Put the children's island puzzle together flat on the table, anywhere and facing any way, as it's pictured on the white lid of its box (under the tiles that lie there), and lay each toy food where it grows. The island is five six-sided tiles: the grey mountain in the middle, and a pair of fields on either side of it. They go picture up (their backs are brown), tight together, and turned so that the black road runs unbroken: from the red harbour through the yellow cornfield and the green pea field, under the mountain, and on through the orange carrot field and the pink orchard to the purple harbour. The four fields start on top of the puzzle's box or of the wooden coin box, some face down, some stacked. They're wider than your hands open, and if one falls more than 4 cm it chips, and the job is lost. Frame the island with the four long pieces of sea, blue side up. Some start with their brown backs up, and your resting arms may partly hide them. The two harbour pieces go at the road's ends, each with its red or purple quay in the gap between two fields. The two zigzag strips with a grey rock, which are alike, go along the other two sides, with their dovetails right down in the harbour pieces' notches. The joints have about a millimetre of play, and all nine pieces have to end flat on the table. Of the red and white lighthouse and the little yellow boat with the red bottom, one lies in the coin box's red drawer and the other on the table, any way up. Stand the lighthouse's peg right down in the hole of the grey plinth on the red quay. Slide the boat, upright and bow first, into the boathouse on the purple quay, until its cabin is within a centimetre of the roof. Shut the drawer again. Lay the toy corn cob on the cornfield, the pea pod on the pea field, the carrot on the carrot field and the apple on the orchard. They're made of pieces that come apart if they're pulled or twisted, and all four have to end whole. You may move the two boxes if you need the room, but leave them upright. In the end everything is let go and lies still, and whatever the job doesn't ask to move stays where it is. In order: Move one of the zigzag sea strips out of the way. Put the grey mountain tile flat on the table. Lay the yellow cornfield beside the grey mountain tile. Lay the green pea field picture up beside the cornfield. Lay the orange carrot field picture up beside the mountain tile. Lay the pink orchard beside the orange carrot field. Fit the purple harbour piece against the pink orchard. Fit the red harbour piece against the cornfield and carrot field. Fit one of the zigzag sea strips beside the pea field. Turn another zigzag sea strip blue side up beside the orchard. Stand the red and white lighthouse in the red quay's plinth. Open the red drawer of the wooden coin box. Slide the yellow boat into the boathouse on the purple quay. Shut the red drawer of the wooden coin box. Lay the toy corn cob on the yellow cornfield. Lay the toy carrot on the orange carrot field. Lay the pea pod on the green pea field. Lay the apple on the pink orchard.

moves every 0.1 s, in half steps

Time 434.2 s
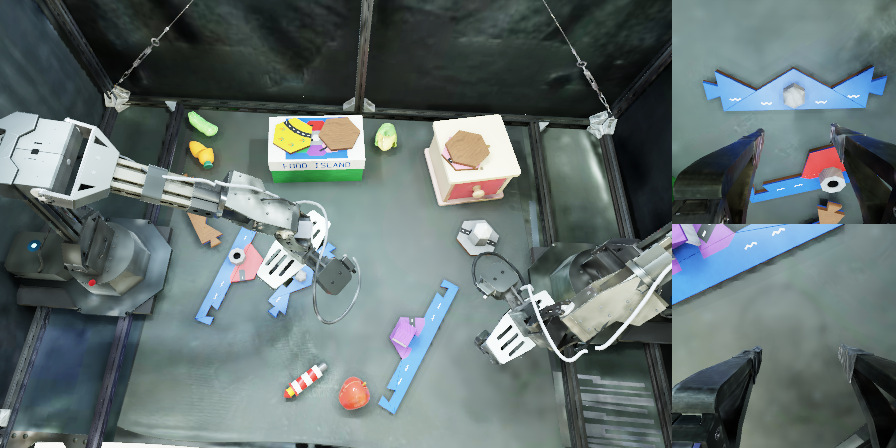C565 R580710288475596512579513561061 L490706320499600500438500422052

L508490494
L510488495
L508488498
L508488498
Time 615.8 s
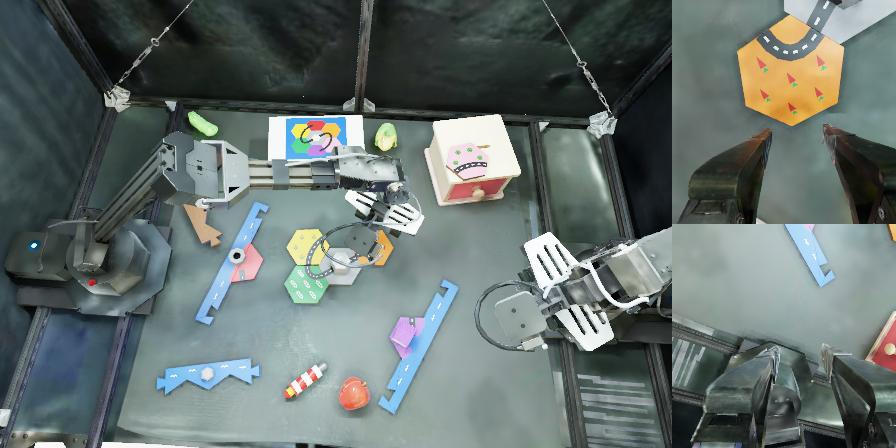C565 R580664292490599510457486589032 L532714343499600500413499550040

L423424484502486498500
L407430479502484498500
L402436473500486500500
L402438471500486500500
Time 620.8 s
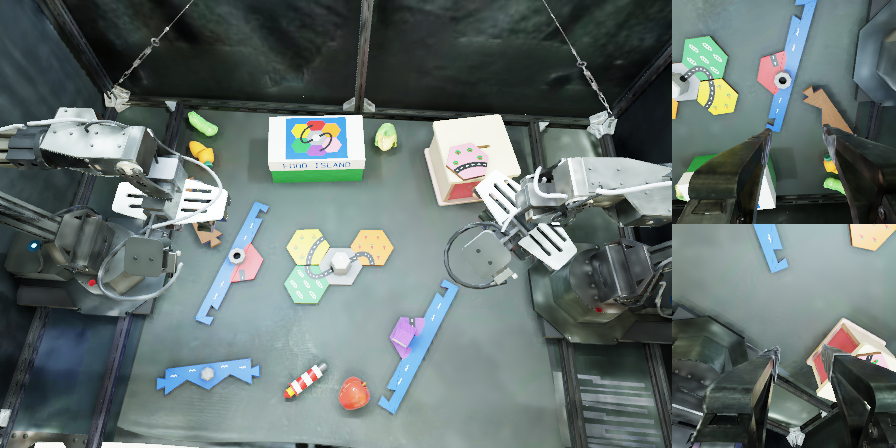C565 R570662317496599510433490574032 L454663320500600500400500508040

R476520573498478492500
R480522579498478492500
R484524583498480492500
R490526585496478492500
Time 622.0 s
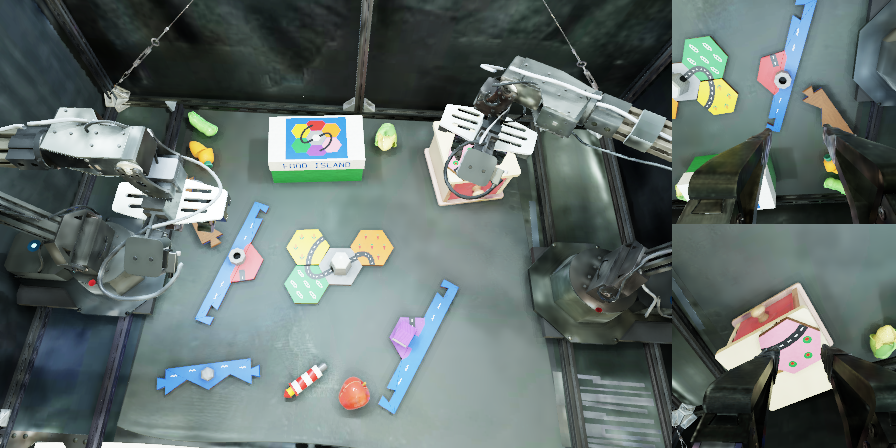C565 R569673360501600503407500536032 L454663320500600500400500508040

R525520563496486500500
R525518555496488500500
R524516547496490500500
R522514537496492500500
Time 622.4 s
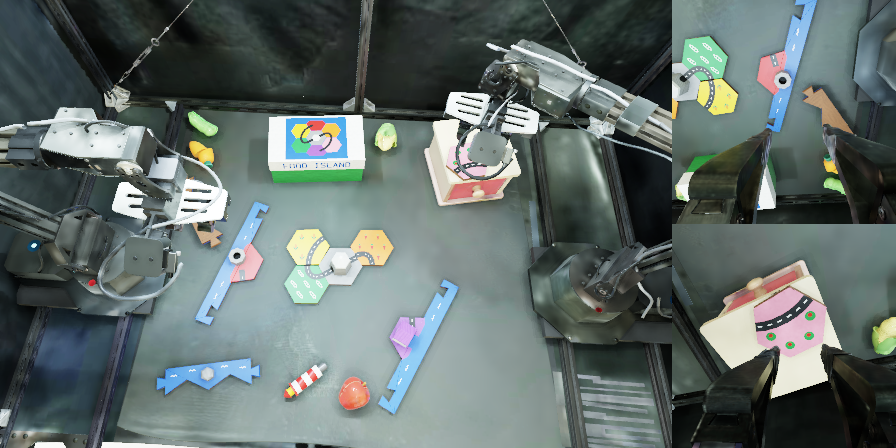C565 R573676369501600501404501527032 L454663320500600500400500508040

R517510527
R513508515
R508504508
R506502502
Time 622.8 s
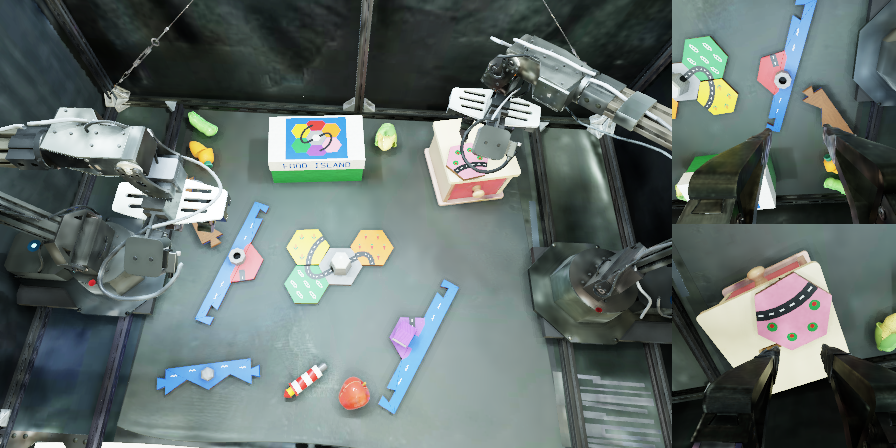C565 R575677372500600501403500526032 L454663320500600500400500508040

R504502500
R504502500
R504502500
R504502502
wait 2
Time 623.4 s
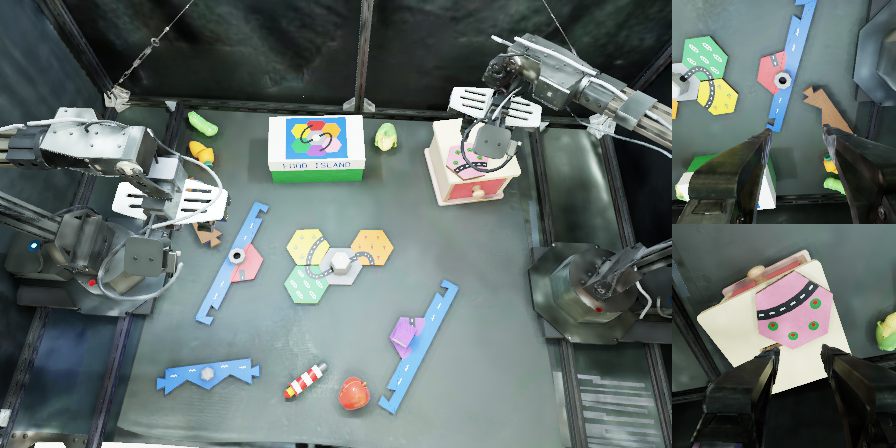C565 R575677372500600500404500526032 L454663320500600500400500508040

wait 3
R498508508500488500500
R495516518500476500500
R495516522500476500500
R495516524500476500500
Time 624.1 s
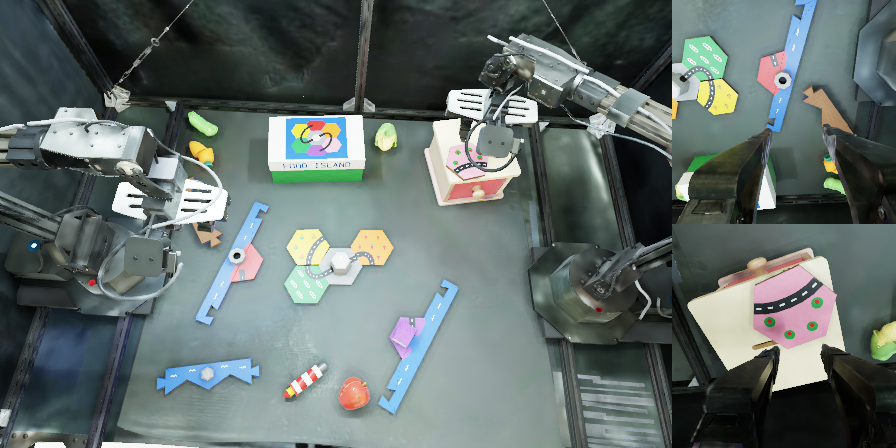C565 R575680375501600499401501513032 L454663320500600500400500508040

R493516526502474500500
R493514524502476500500
R495514524502476500500
R495514524502476500500
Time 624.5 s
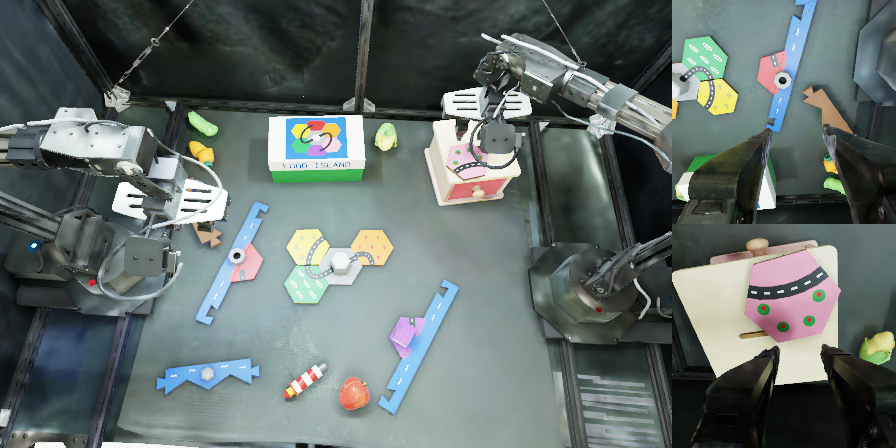C565 R574683378501600499400501497032 L454663320500600500400500508040

R495514524502478500500
R497508518502486500500
R499508516502486500500
R499508518502484500500
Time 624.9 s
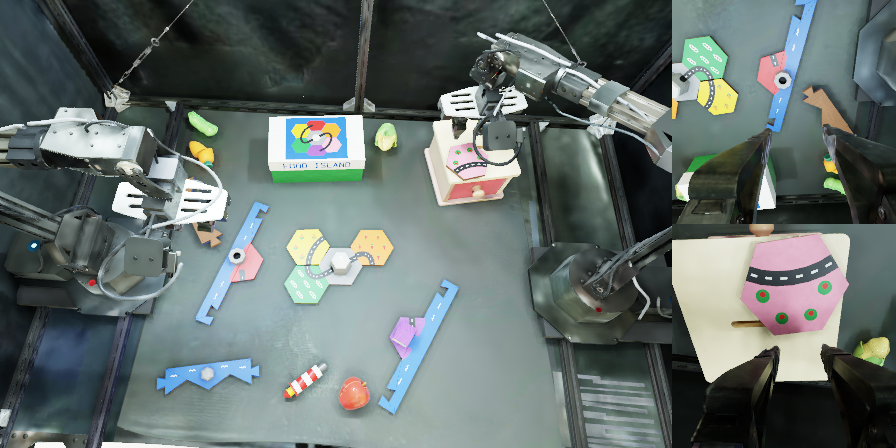C565 R573685381501600500401501486032 L454663320500600500400500508040

R499510518502484498500
R497510516502486498500
R497508514502488500500
R499508510502492500500
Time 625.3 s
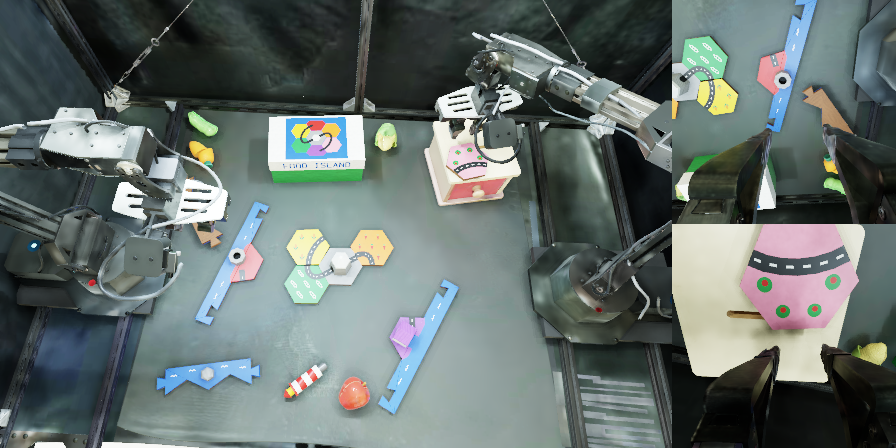C565 R573687383501600500403501477032 L454663320500600500400500508040

R500508508
R502508506
R502508504
R502510502
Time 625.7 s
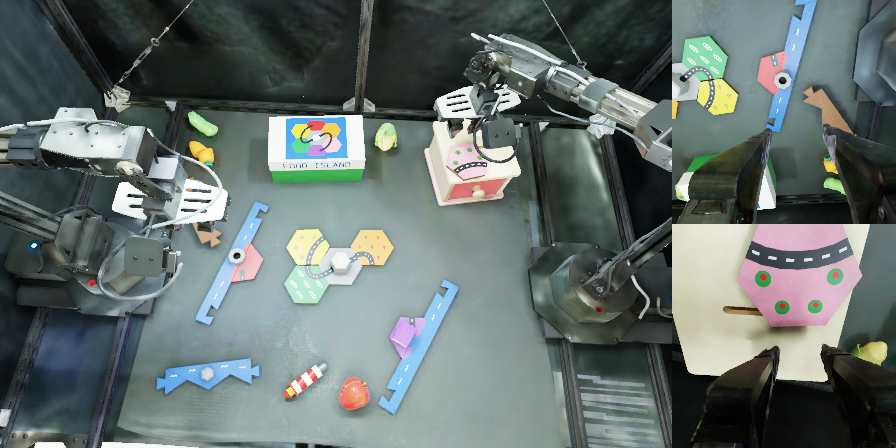C565 R572688384501600500403501477032 L454663320500600500400500508040

R504512500
R504512498
R506512498
R506512498
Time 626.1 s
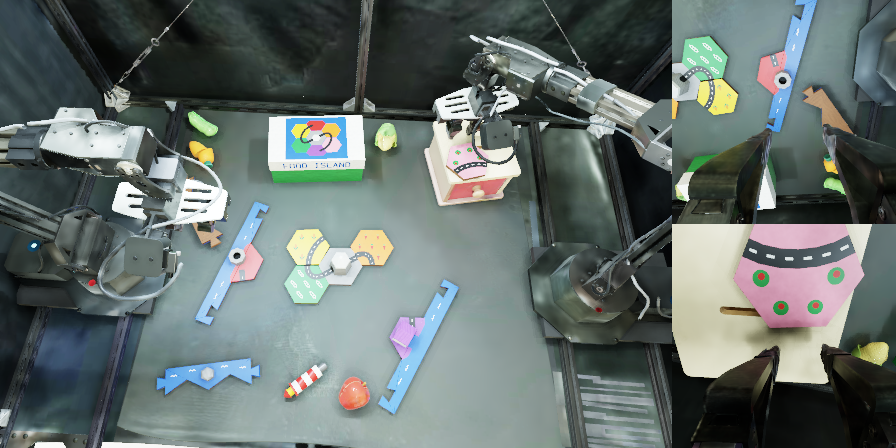C565 R572690385500600501403501477032 L454663320500600500400500508040

R506514498
R506514498
R506512498
R506510498
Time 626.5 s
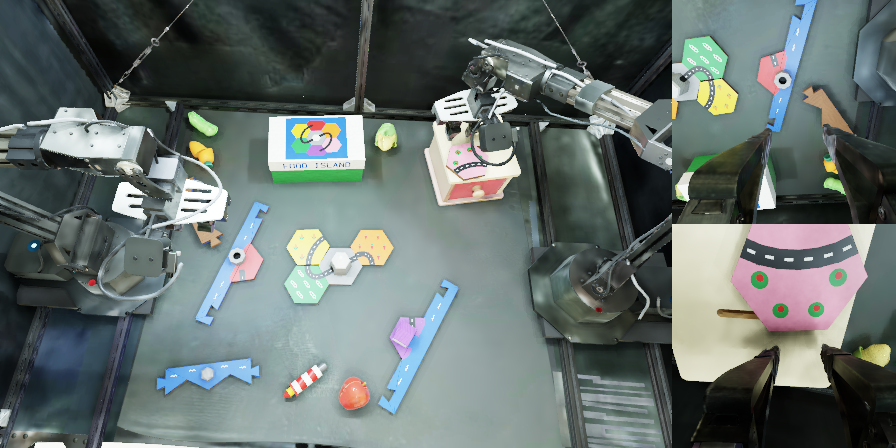C565 R572691385500600501403501477032 L454663320500600500400500508040

R506510498
R506512498
R506508498
R506506498
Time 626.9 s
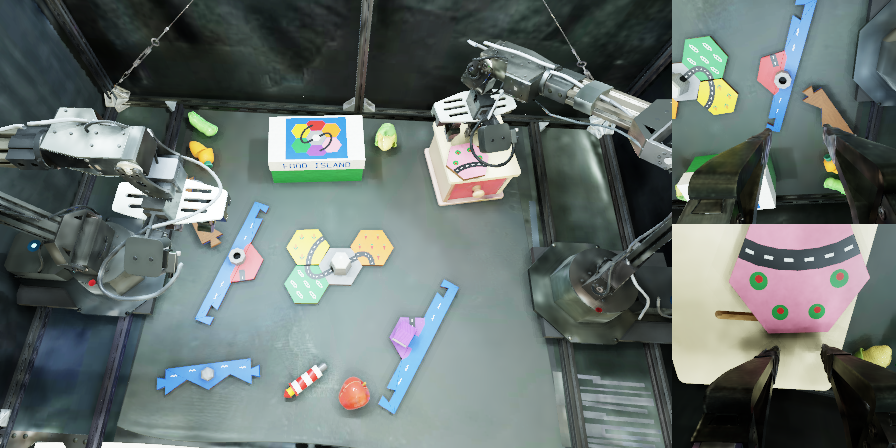C565 R572692385501600501403501477032 L454663320500600500400500508040

R506504498
R506504498
R506504498
R506504498
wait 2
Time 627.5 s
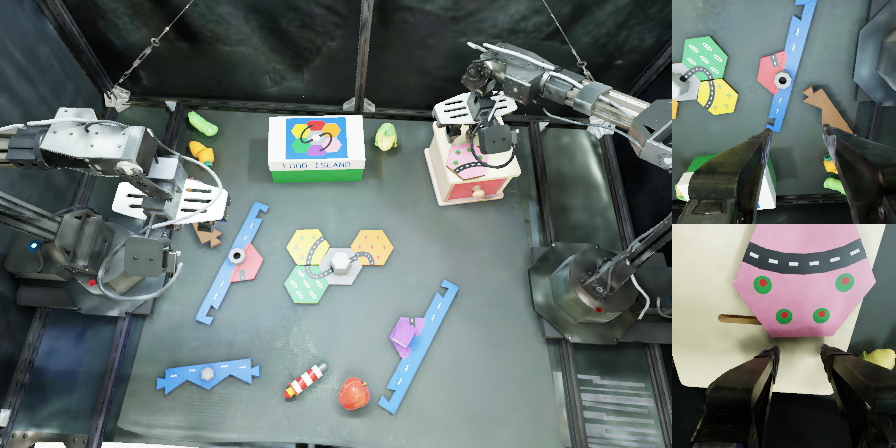C565 R573693385501600500403501476032 L454663320500600500400500508040

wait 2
R501498490
R503498484
R501496486
R499496484
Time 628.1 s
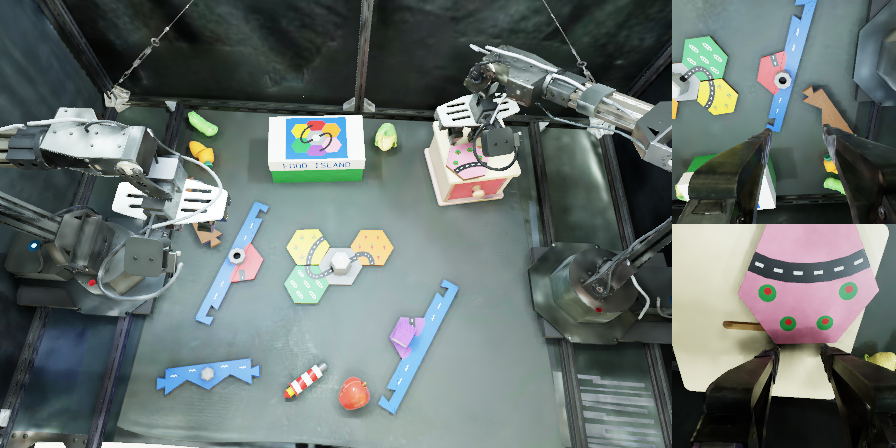C565 R574693383501600500403501476032 L454663320500600500400500508040

R499496482
R499496480
R497496480
R495496480
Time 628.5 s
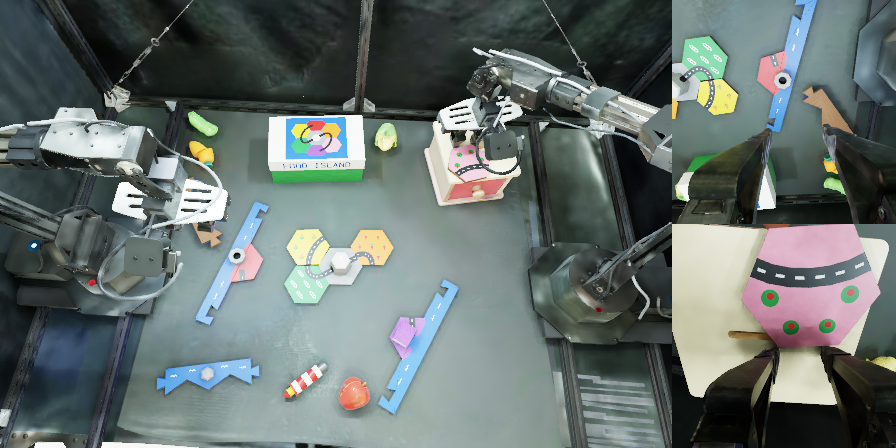C565 R575693381501600500403502477032 L454663320500600500400500508040

R493496484
R491496484
R493496484
R493496484
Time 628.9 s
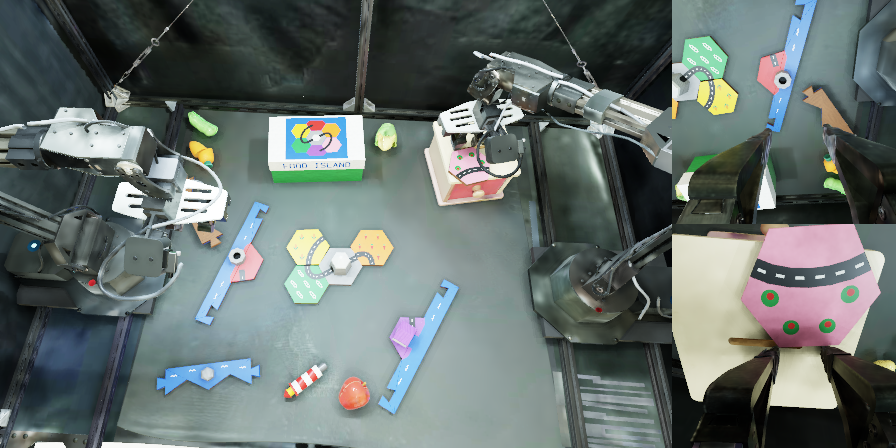C565 R575693380502600500403502477032 L454663320500600500400500508040

R493496484
R493496484
R493496484
R493496484
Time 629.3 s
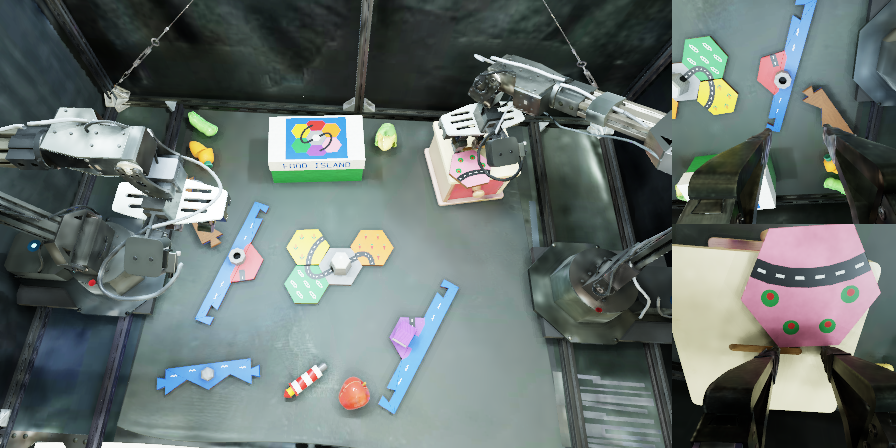C565 R575693378502600500403502477032 L454663320500600500400500508040

R493496484
R493496486
R493498486
R493496486
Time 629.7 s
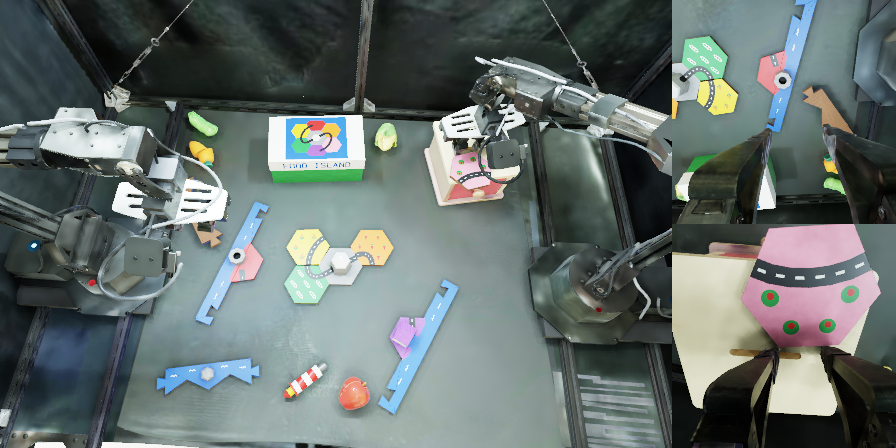C565 R575693377502600500403502477032 L454663320500600500400500508040

R493496486
R491496488
R491498490
R491498490
R492496492
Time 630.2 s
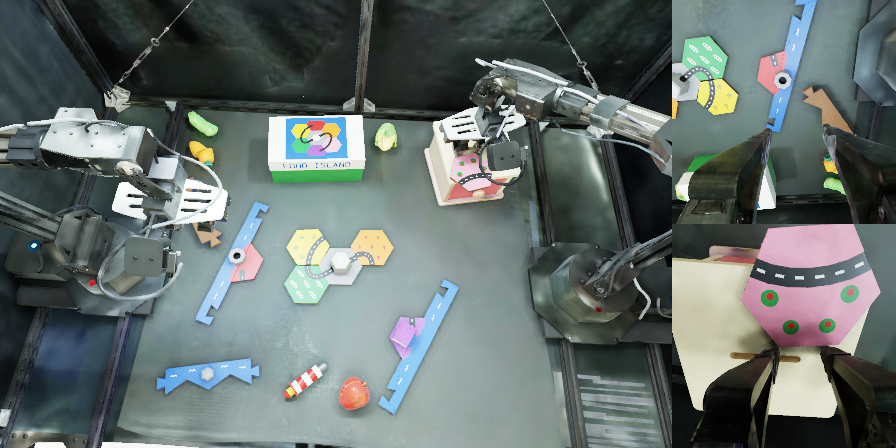C565 R575693376502600500403502477032 L454663320500600500400500508040

R494496492
R496496494
R496498498
hold
